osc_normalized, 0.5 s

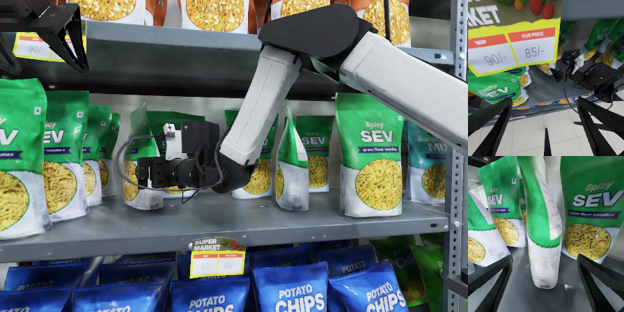R 417 167 105, 82 58 -2, 58 -82 0, 98. L 198 278 277, 83 -14 -55, -17 -98 -1, 97. Camera -150 64 156, 99 -16 -3, -16 -99 0

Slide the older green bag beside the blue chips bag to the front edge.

[0.212, 0.157, -0.094, 0.010, -0.018, 0.001, -1.00, 0.000, 0.000, 0.000, 0.000, 0.000, 0.000, -0.99]
